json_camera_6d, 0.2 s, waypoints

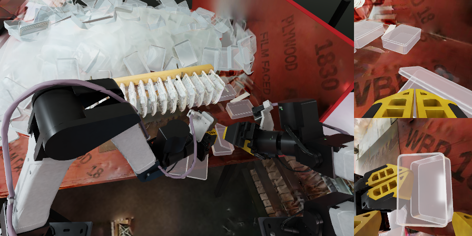R 162 62 583, -62 2 79, 73 38 57, 68. L 110 45 634, 77 -29 57, 62 56 -55, 0. Camera 554, 1 -64 -77
{"right": {"position": [0.162, 0.062, 0.583], "rotation": [0.285, -0.925, 0.253, 0.732, 0.380, 0.565], "gripper": 0.068}, "left": {"position": [0.110, 0.045, 0.634], "rotation": [0.155, -0.776, -0.611, 0.617, 0.560, -0.554], "gripper": 0.000}}

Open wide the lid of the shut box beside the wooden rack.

{"right": {"position": [0.174, 0.051, 0.550], "rotation": [0.256, -0.951, 0.175, 0.715, 0.308, 0.628], "gripper": 0.068}, "left": {"position": [0.110, 0.042, 0.631], "rotation": [0.155, -0.776, -0.612, 0.617, 0.560, -0.553], "gripper": 0.000}}
